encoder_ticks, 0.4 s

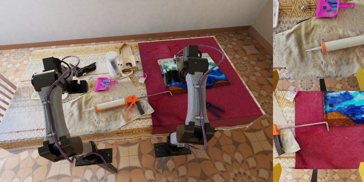R joints -11 78 98 -84 -6 -11, 278 -269 315, 46 1 -89, 1 -100 -1, 93. L joints 12 77 99 -84 7 10, 275 264 320, 47 -3 -88, -2 -100 2, 93. Camera -180 -26 912, 56 -3 -82, -9 -100 -3
1921,2932,3167,1097,1981,1927,93,2181,2927,3171,1093,2127,2164,93

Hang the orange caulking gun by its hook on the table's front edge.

2011,2967,3126,1146,1924,1838,93,2181,2927,3171,1093,2127,2164,93
